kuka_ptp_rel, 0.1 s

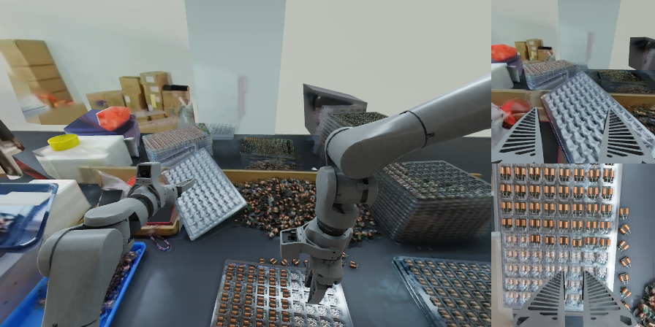R joints 42 -44 -127 -137 93 -64 -6, 159 -147 58, -1 0 -100, 100 -8 -1, 33. L joints 83 2 -7 -146 -3 63 -5, 447 268 203, 94 0 -34, 0 -100 0, 119. Base. Camera -119 25 600, 87 0 -50, 0 -100 1

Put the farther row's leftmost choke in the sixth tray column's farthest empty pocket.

R: PTP_REL {A1 0.79, A2 -0.64, A3 -0.92, A4 0.43, A5 -3.82, A6 0.28, A7 3.63}
R: GRIP(34.7)
